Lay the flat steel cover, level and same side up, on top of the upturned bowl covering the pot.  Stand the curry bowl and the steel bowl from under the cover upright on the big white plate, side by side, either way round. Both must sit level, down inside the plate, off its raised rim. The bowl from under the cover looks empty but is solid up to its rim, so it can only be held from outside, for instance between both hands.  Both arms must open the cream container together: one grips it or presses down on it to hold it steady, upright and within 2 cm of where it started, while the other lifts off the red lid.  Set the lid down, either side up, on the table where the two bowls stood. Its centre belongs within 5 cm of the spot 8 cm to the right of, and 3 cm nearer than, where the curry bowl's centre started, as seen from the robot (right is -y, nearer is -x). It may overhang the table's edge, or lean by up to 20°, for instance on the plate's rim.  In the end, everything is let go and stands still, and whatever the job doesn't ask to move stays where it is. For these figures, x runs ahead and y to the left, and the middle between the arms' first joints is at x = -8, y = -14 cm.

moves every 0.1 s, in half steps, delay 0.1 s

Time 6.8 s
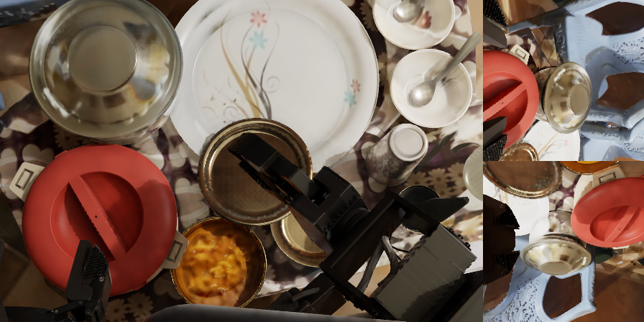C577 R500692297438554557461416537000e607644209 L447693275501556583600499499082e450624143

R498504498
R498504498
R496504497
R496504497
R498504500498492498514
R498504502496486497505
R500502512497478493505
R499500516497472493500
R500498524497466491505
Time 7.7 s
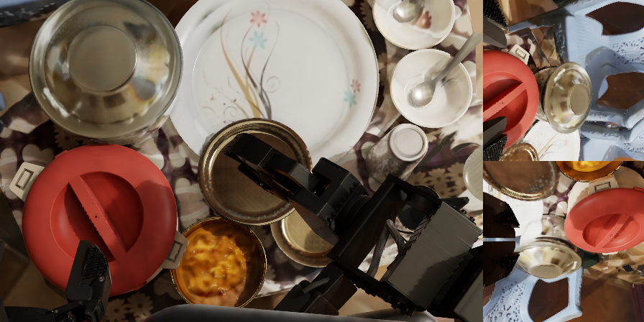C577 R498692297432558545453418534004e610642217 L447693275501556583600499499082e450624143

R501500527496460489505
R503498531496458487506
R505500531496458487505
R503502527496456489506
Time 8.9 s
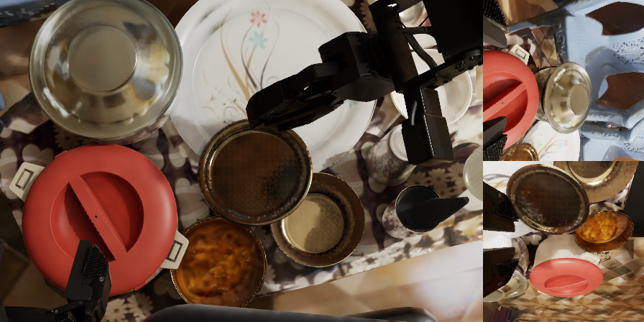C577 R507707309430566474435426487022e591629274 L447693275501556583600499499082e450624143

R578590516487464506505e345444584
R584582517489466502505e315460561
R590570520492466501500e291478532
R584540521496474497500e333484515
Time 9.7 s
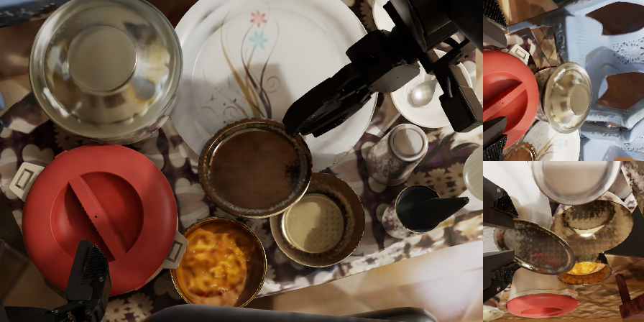C577 R519721311435562456441423478028e559624284 L447693275501556583600499499082e450624143

R504502503
hold
hold
hold
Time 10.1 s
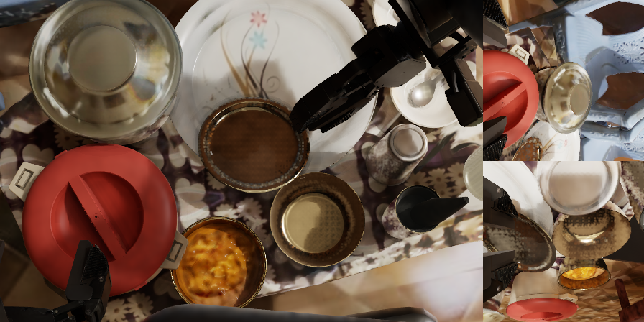C577 R519722311435562456440423478028e558624284 L447693275501556583600499499082e450624143

hold
hold
R500500502500500500500e504498501
R497502504500502500500e515496505
R493504505502506500500e531492510
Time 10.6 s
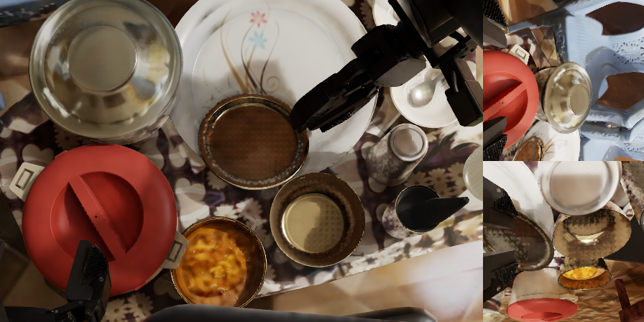C577 R519722311435563457440423478028e559624284 L447693275501556583600499499082e450624143

R485502505502510500500e551488513
R466490510501516506500e566482516
R463476514503516507500e570472518
R493484503503510494500e574464519
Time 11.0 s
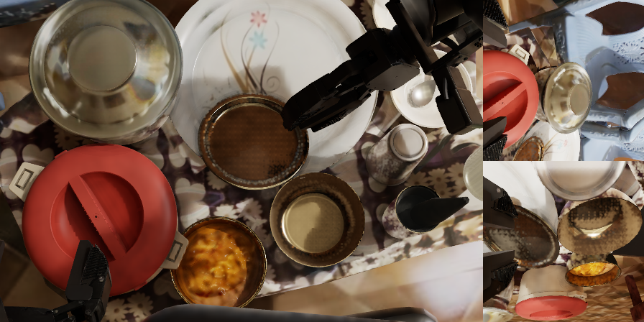C577 R515721312431561462440422482028e568623285 L447693275501556583600499499082e450624143

R506482489497508491500e581466514
R500470478495504493500e570470506
R490460478496502497500e563474501
R491458482498502500500e555478500
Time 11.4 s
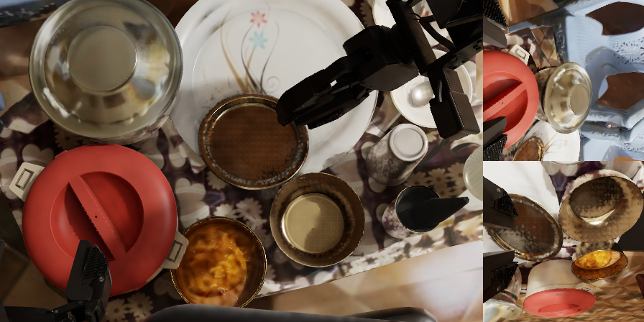C577 R514716311431564466435425487028e582617287 L447693275501556583600499499082e450624143

R493464484e541482497
R494476487498500500500e525490498
R495488493e508496499
R498496498
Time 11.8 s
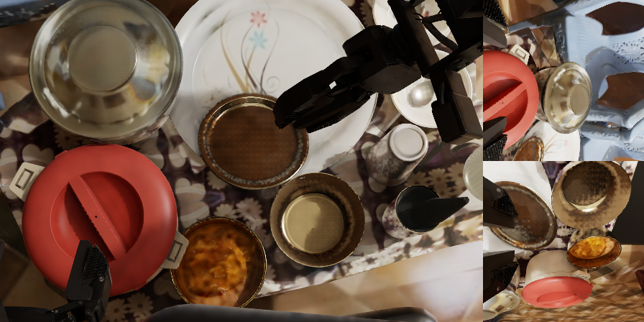C577 R513711309431564466435425489028e589614287 L447693275501556583600499499082e450624143

hold
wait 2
R497498495501508496500
R495498493499516492500
R491496482498524489500
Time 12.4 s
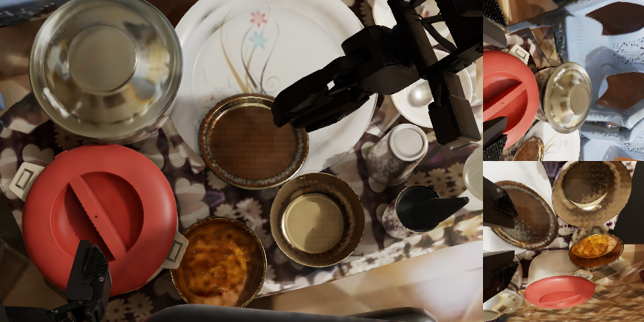C577 R513711309432567470432427493028e594614284 L447693275501556583600499499082e450624143

R483496479498532489500
R483496471498538487500
R480496466498540486500
R478494462497540485500
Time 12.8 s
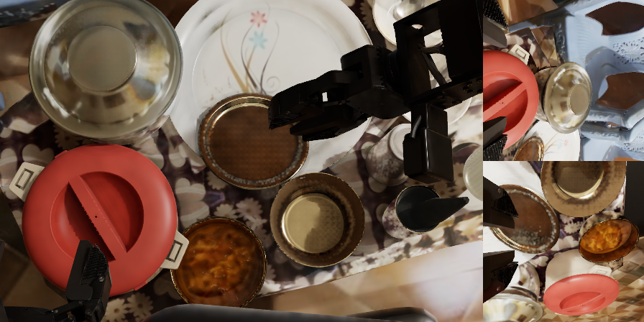C577 R512711307434574489425435513028e608615276 L447693275501556583600499499082e450624143

R478494462497540485500
R482498466498540489500
R480498466497542493500
R486502467496544497495
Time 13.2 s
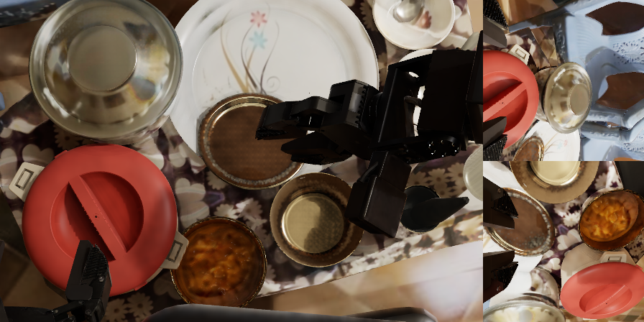C577 R509711303440580506426442534028e615617268 L447693275501556583600499499082e450624143

R486500467497544504495
R489504470499546506495
R489506470499546506500
R487508467497546506500
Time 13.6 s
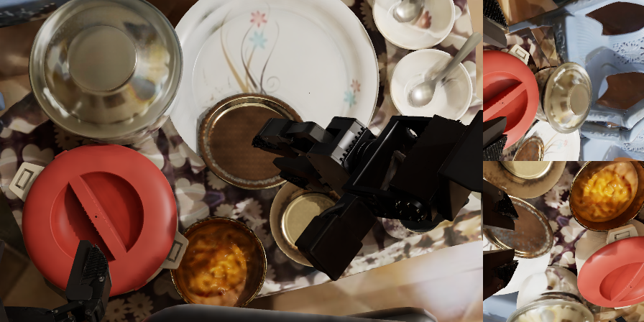C577 R508712299445579528445441559023e616625260 L447693275501556583600499499082e450624143

R489510470497546506500
R491510470497546506500
R493512470497546504500
R492514474499544504495
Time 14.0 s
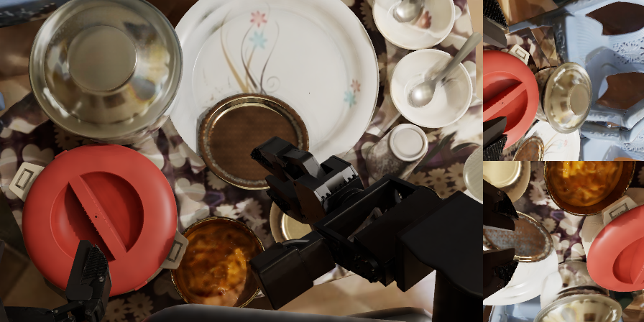C577 R507715295456578545469440574023e608636251 L447693275501556583600499499082e450624143

R492514476499544504495
R499518482497538504500
R501518484497532504500
R506522491498528502500
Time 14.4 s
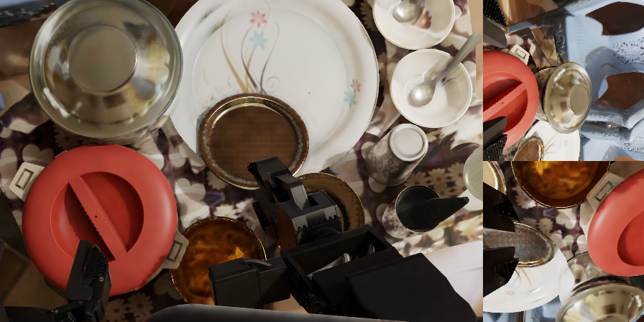C577 R506717292466576555492439579019e598647242 L447693275501556583600499499082e450624143

R500524490498526502500
R503522494498522500500
R503520494498518500500e468520450
R504512499500510500500e482512464
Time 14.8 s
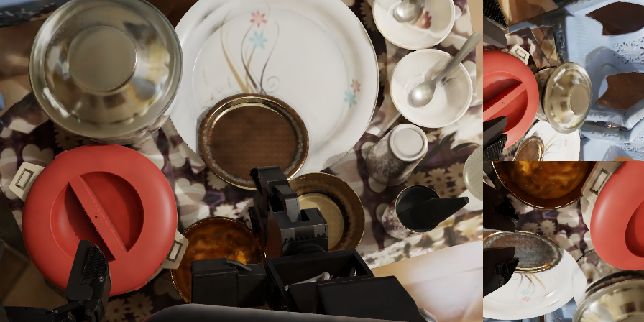C577 R505720291474576559504439579019e591651235 L447693275501556583600499499082e450624143

R505512493
R504504499
hold
hold
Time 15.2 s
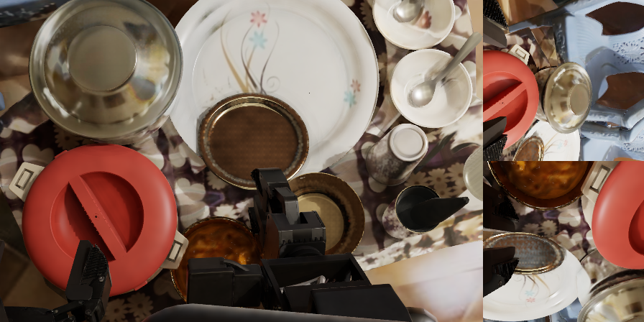C577 R505721290475576560506439579019e589652231 L447693275501556583600499499082e450624143

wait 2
R501516506
R498530514
R497530516
R495524515
R495520515
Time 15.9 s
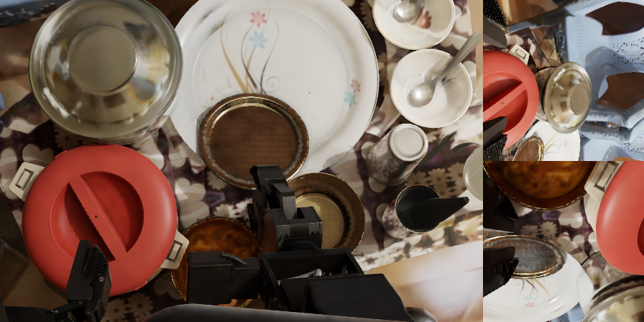C577 R505726293475576560506440579019e588653230 L447693275501556583600499499082e450624143

R495518515
R498510512e491504492
R499504504e495502491
R501504496
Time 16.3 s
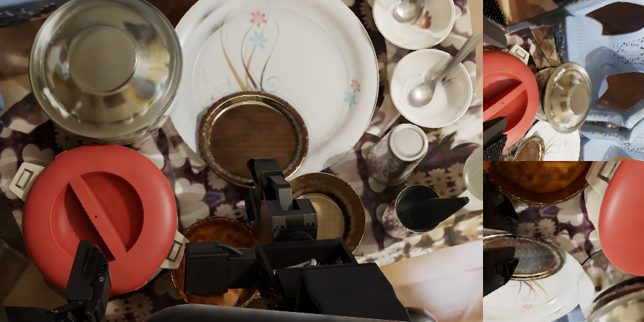C577 R504728295475576560506439579019e587653230 L447693275501556583600499499082e450624143

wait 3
R500502502
R499504504
R500502502500500500482
R500502500500500500482
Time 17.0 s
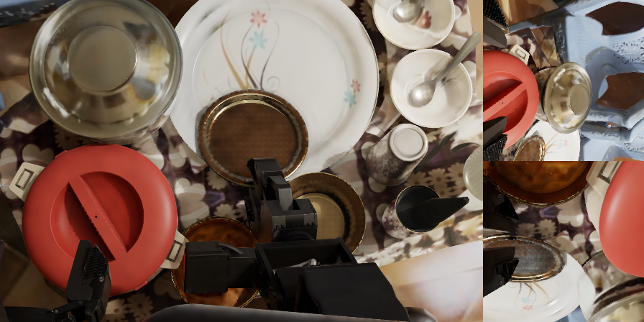C577 R504729295475576560506439579016e587653230 L447693275501556583600499499082e450624143

R499504496498500500488
R499504496498500500489
R499504496498500500489
R501504496
R501504496
R499504494
R499504494
R501504496
R501504496
R501504496
R499504494
R499504494
R501504496
R501504496
R501504496
R499504496
R499504496
R500494498
R500482500
R498474502504498499490
